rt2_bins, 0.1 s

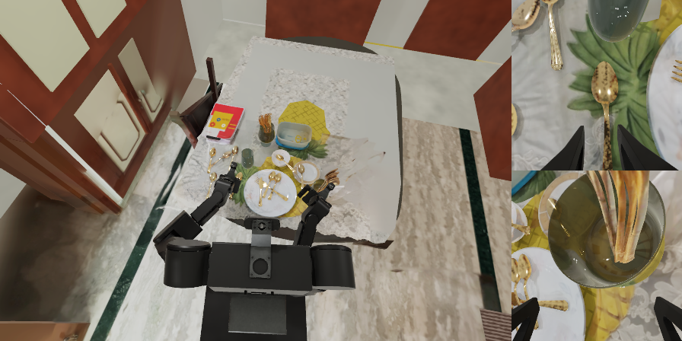R 373 -239 119, 60 -3 -80, -52 -78 -36, 99. L 468 133 63, 57 -14 -81, -28 -96 -3, 28. Camera -132 13 1248, 49 1 -87, 4 -100 1

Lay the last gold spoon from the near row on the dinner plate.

0 128 128 128 128 128 128 2 128 128 128 128 128 128 182
